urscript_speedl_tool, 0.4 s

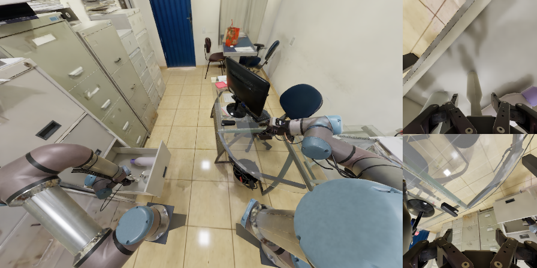R 303 545 422, -61 64 47, -61 0 -79, 87. L -676 1018 283, 31 91 28, -67 0 74, 70. Camera 771, -4 80 59, 100 5 0

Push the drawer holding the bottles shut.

speedl(in_tool([0.000, 0.000, 0.000, 0.00, 0.00, 0.00]), a=5) # right
rq_move(0) # right
speedl(in_tool([-0.050, -0.024, -0.210, 0.00, 0.00, 0.00]), a=5) # left
rq_move(50) # left
